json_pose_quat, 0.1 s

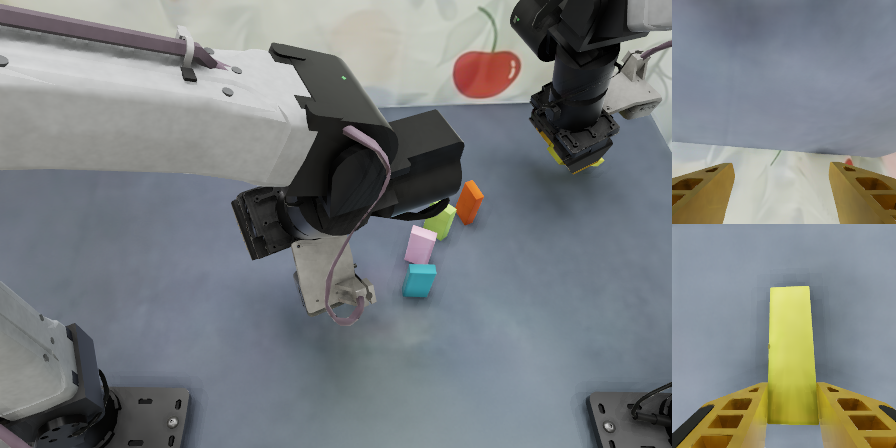R 338 -247 69, 15 -31 -94, -93 -36 -3, 29. L 193 106 116, 48 26 -84, -43 90 3, 61. Camera -101 58 537, 56 0 -83, 1 -100 1
{"right": {"position": [0.338, -0.247, 0.069], "rotation": [0.084, 0.810, -0.560, 0.153], "gripper": 0.029}, "left": {"position": [0.193, 0.106, 0.116], "rotation": [0.276, -0.209, 0.935, 0.076], "gripper": 0.061}}

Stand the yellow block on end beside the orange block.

{"right": {"position": [0.336, -0.231, 0.093], "rotation": [0.015, 0.802, -0.588, 0.106], "gripper": 0.000}, "left": {"position": [0.212, 0.148, 0.121], "rotation": [0.273, -0.277, 0.918, 0.082]}}
